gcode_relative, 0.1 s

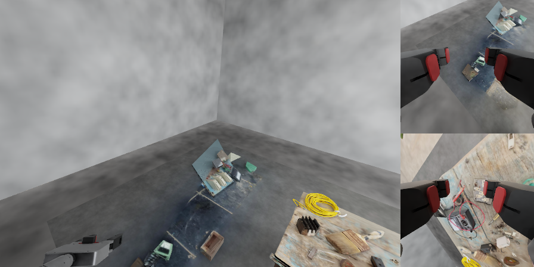R 275 -1021 84, 13 -38 -92, -28 87 -40, 106. L 702 437 -8, 74 4 -67, 2 -100 -3, 106. Base. Camera 121 1 824, 92 -2 -40, 0 -100 3

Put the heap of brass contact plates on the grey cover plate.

T1 G91 G1 X-0.6 Y1.9 Z0.2
